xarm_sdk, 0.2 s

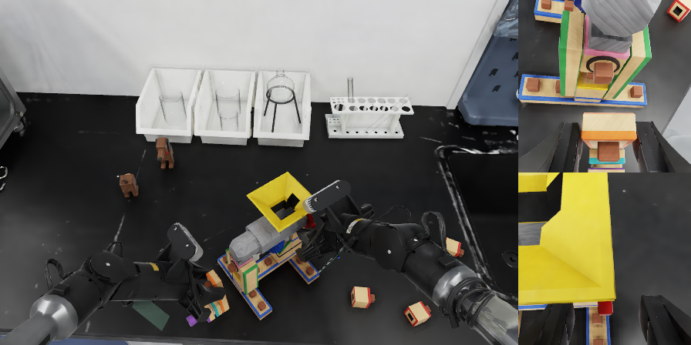R 383 -63 161, 56 43 -71, 63 -77 3, 39. L 282 127 111, 32 -64 -70, -77 -61 21, 31. Camera -1 24 766, 65 3 -76, 5 -100 0
right.set_servo_cartesian([382.5, -63.3, 161.0, 177.5, -44.5, 40.9])
right.set_gripper_position(338)
left.set_servo_cartesian([282.5, 126.6, 111.4, 163.7, -42.8, -40.3])
left.set_gripper_position(269)

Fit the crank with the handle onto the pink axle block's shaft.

right.set_servo_cartesian([383.5, -63.3, 163.7, 177.3, -44.9, 41.0])
right.set_gripper_position(339)
left.set_servo_cartesian([295.3, 130.3, 109.3, 166.1, -43.3, -40.3])
left.set_gripper_position(3)
